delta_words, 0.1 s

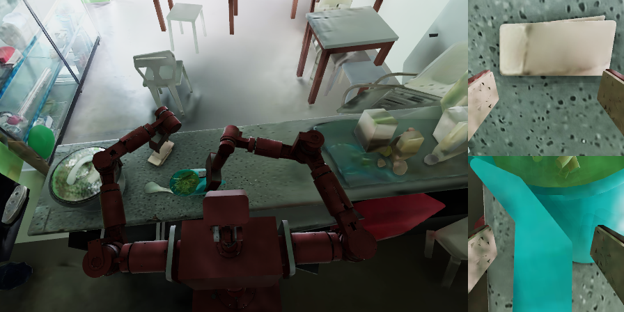R -148 1008 516, -37 93 -4, -8 1 100, 66. L -387 1008 728, -28 95 11, 41 1 91, 70. Camera 1124, -2 84 55, 100 2 0

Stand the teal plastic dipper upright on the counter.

R right 4 up 12 tipaway 0 close 1 L right 0 open 1
